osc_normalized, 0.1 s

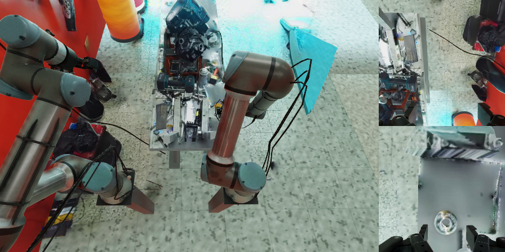R 500 -303 58, 0 0 -100, 0 100 0, 60. L 376 364 616, 46 0 -89, -1 100 -1, 87. Camera -189 -34 1203, 47 -2 -88, -1 -100 2

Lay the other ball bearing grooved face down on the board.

[0.000, 0.000, 0.000, 0.000, 0.000, 0.000, -0.36, 0.000, 0.000, 0.000, 0.000, 0.000, 0.000, -0.99]
